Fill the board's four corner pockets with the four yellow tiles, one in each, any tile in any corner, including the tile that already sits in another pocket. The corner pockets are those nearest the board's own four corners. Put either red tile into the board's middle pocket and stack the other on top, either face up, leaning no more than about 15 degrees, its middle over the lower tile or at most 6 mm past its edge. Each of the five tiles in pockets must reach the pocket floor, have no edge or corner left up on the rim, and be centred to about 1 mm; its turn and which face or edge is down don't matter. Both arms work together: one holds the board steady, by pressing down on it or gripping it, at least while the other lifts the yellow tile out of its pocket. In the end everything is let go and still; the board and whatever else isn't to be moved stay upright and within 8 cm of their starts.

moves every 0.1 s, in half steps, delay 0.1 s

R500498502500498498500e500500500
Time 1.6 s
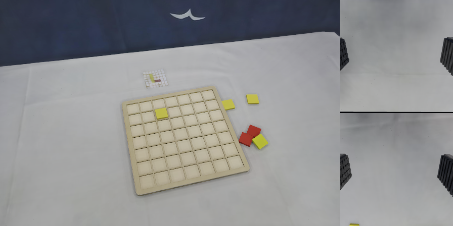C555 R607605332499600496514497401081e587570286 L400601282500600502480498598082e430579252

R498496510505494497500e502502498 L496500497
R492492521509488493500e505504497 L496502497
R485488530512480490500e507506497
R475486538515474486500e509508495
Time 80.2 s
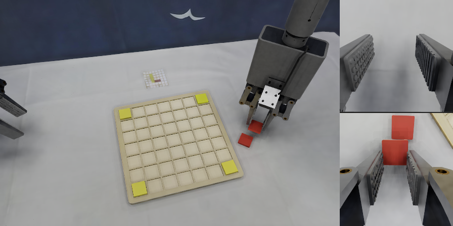C555 R543622331498600496409500542023e597565293 L430608320537593506521498402041e416572258

R403498498515460505490e466472508
R374496491521446506490e453460512
R363494483524442504490e447452511
R372498478524442502490e446450509
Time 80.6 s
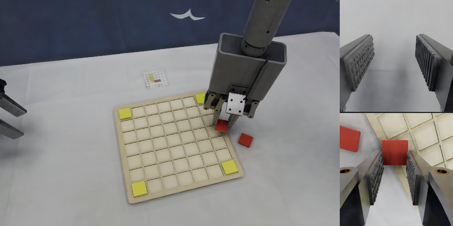C555 R522621331493599508401492511023e591559295 L430608320537593506521498402041e416572258

R390496479522448502490e452452508
R420498482520460499490e462460506
R453500490513476498490e475474502
R482498497504490499490e490490500
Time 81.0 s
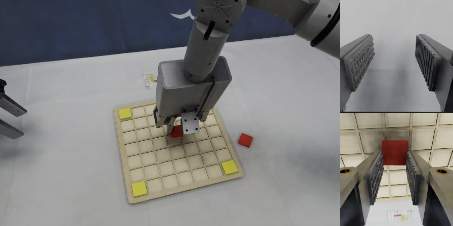C555 R500621326487597520403492476023e582551297 L430608320537593506521498402041e416572258

hold
hold
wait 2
R502508500e504498503
R502520500e507494507
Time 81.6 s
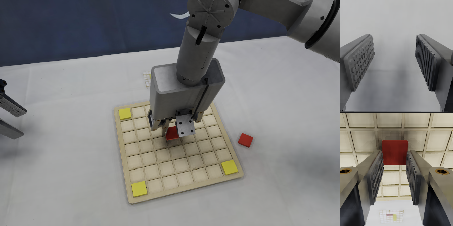C555 R499621326487597520404493473023e581550297 L430608320537593506521498402041e416572258

R504520503e507494507
R504508503e503496505
hold
hold
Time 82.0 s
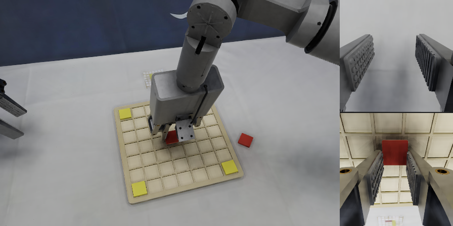C555 R499624325487597520404493472023e581549297 L430608320537593506521498402041e416572258

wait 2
R500502502
R500504502
R500506500
R500506502
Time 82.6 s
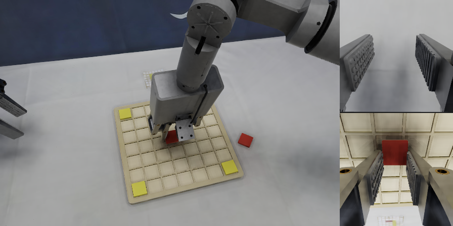C555 R499624326487597520404492473023e581549297 L430608320537593506521498402041e416572258

R502504502
R504504501
R504504501
Re505490507
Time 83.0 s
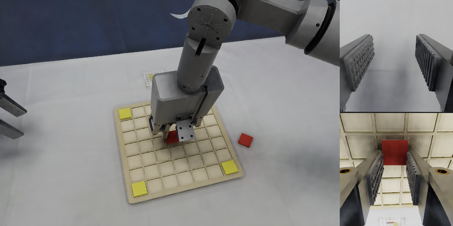C555 R499625326487597520404493473023e582549297 L430608320537593506521498402041e416572258

R502502502e505488509
R505500505
R504500503
R504500501
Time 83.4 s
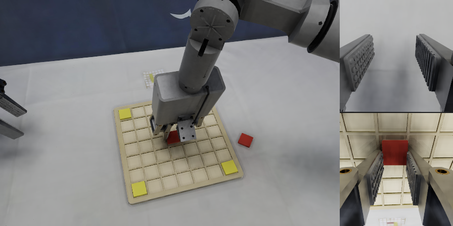C555 R500625326487597520404492472023e583548299 L430608320537593506521498402041e416572258

R504500501
hold
hold
hold
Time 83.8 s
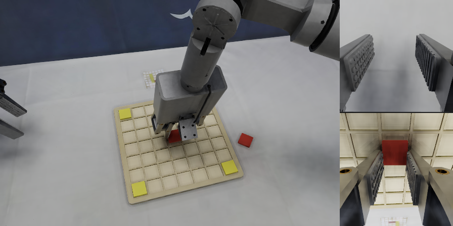C555 R500625327487597520404492473023e583548299 L430608320537593506521498402041e416572258

hold
R500502498
R501502496501500496490
R501500496
R501500496501500496490
hold
R501500496
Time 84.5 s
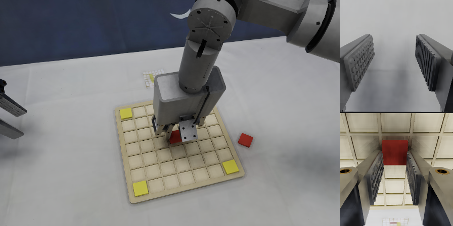C555 R501625326489597521404495473023e582547298 L430608320537593506521498402041e416572258

R501500496500500498490
R501502496
R501500494502500498490
R501500494e495486505
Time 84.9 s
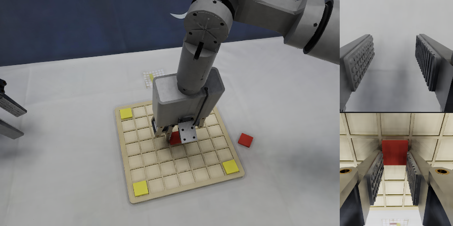C555 R501625326490597521404496473023e581547298 L430608320537593506521498402041e416572258

Re497486506
R501500504
R500500500
hold
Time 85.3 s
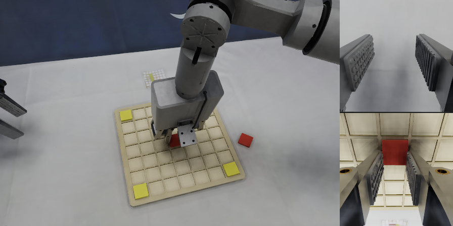C555 R501625324491597522404497472023e581545299 L430608320537593506521498402041e416572258

hold
R502500500
R504500499
R505500497
R505502497
hold
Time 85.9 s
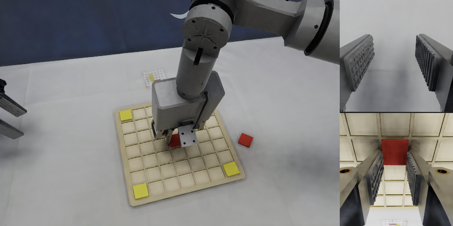C555 R501625324490597522404497472023e581546299 L430608320537593506521498402041e416572258

hold
hold
hold
R500498500500500498520
R500496500500500498520
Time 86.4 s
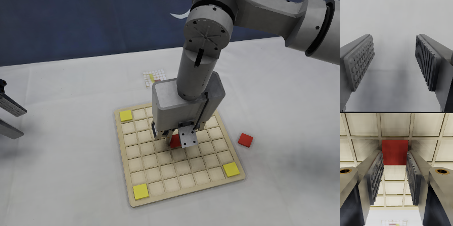C555 R501625324491597522404497472024e581546299 L430608320537593506521498402041e416572258

R500490500500500500516
R500484502500500500505
R498482502
R500482500
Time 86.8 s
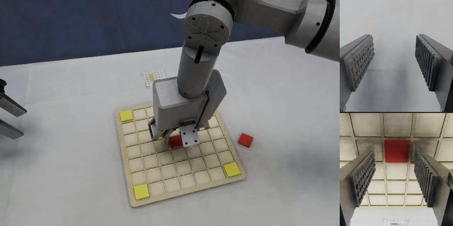C555 R502624324492597522404498472041e581545299 L430608320537593506521498402041e416572258

R500490500
hold
hold
hold
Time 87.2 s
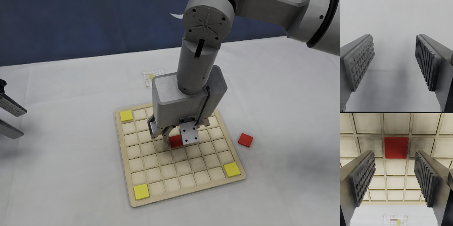C555 R502622324492597522404498472041e582545299 L430608320537593506521498402041e416572258

R512498500496508501500e506510499
R543498497489530502500e525536494
R585500502486554502500e545564485
R622502511484572501500e561582478
R642502514486580500500e568582473
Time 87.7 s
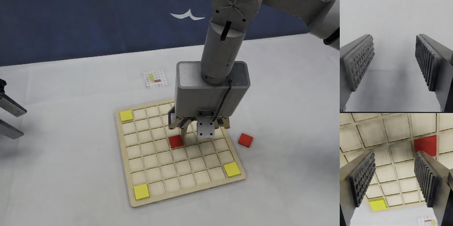C555 R515621325496599516400496503041e588553298 L430608320537593506521498402041e416572258

R640506512489572496500e560568472
R596508506492546497500e540544478
R534506502498518500500e518518491
R506502499
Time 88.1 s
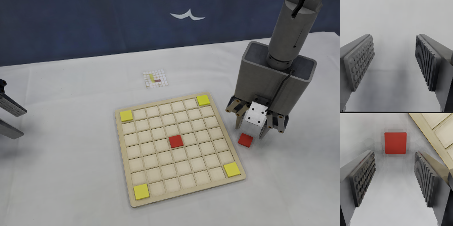C555 R540622327504600509411500546041e598565293 L430608320537593506521498402041e416572258

hold
hold
hold
R498508500e500504498
R496524497500498502500e502510490
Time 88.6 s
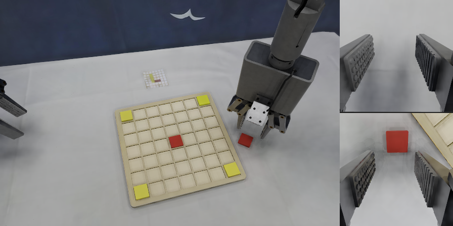C555 R540622328504600509411499546041e599566293 L430608320537593506521498402041e416572258

R495526495e502512488
R499514496e499506494
hold
hold
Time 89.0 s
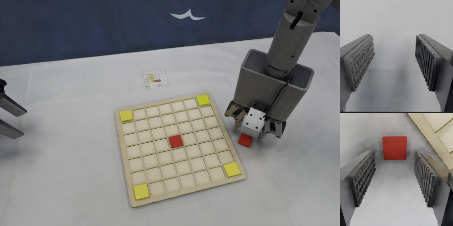C555 R539626327503600509411499546041e599567292 L430608320537593506521498402041e416572258

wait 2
R500506500
R500512498
R500510498
R500508500
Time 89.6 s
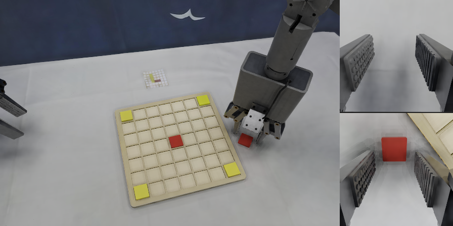C555 R539627327503600509411498546041e599568291 L430608320537593506521498402041e416572258

R500506500
R502506500
R500504500500498500492
R500502500500498500492
